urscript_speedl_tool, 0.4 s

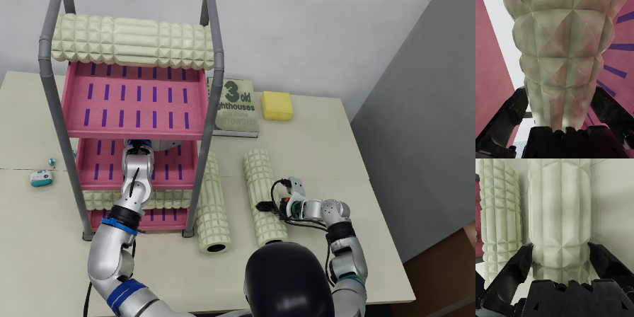R 269 947 542, -51 77 38, 86 50 13, 74. L -92 667 615, -10 5 99, 0 100 -5, 80. Camera 989, 15 79 59, 98 -19 0

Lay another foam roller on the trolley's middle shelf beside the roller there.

speedl(in_tool([0.010, -0.052, -0.074, 0.37, -0.01, 0.02]), a=5) # right
rq_move(148) # right
speedl(in_tool([0.001, -0.005, -0.048, 0.00, 0.00, 0.00]), a=5) # left
rq_move(0) # left
